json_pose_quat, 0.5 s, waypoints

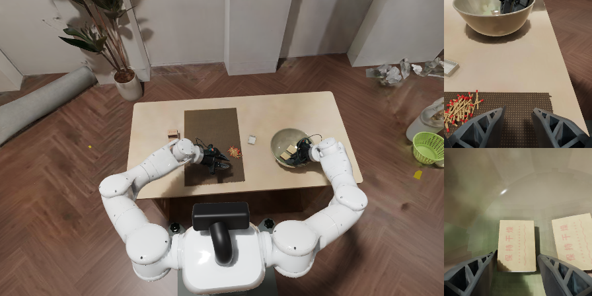R 502 -354 23, 30 49 -82, 67 -72 -18, 41. L 449 -30 100, 5 -78 -63, -100 -6 -1, 26. Camera -118 -1 1262, 49 -1 -87, -3 -100 -1
{"right": {"position": [0.502, -0.354, 0.023], "rotation": [0.186, -0.896, -0.327, -0.238], "gripper": 0.041}, "left": {"position": [0.449, -0.030, 0.100], "rotation": [0.293, 0.654, -0.621, 0.317], "gripper": 0.026}}

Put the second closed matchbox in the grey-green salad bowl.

{"right": {"position": [0.492, -0.376, 0.082], "rotation": [0.148, -0.893, -0.342, -0.251], "gripper": 0.040}, "left": {"gripper": 0.025}}
